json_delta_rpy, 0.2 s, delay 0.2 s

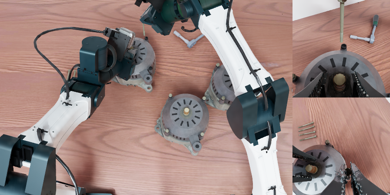R 484 77 222, 22 73 -65, 94 -33 -6, 8. L 421 119 163, 76 -40 -51, -47 -88 0, 24. Camera -3 1 921, 35 8 -93, 5 -100 -7

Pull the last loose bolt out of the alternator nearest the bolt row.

{"right": {"position": {"x": -6.8, "y": 8.0, "z": -1.0}, "rotation": {"roll": 2.7, "pitch": 3.5, "yaw": -0.1}, "grip": 0.03}, "left": {"position": {"x": -7.1, "y": 6.0, "z": 7.0}, "rotation": {"roll": -0.8, "pitch": -3.7, "yaw": 0.0}}}
